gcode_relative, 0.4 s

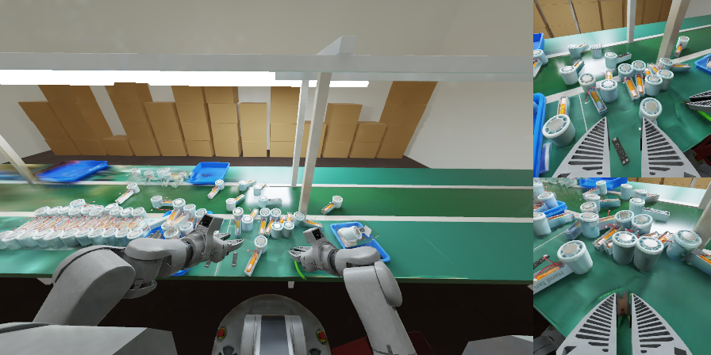R 297 -88 37, 60 37 -71, 50 -86 -3, 22. L 280 155 131, 68 -31 -66, -41 -91 0, 54. Base. Camera -116 26 638, 87 1 -50, 2 -100 1

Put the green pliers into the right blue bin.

T1 G91 G1 X1.4 Y-1.8 Z34.7 A-0.3 B0.0 C0.1 S0.0
T2 G91 G1 X0.0 Y0.0 Z0.0 A0.0 B0.0 C0.0 S55.0
